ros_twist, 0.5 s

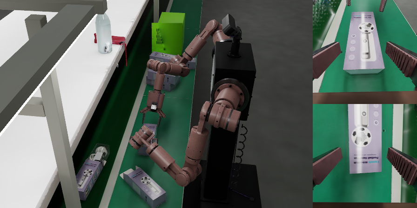R 356 26 92, 14 37 -92, 99 -1 15, 80. L 363 144 85, -1 -80 -59, -100 1 0, 80. Camera 114 1551 1291, 11 -82 -56, -99 -14 0

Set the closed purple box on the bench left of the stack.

right_twist: {linear: {x: -0.001, y: 0.015, z: -0.003}, angular: {x: 0.00, y: 0.00, z: 0.00}}
right_gripper: {position: 0.081}
left_twist: {linear: {x: -0.001, y: 0.003, z: 0.010}, angular: {x: 0.00, y: 0.00, z: 0.00}}
left_gripper: {position: 0.081}
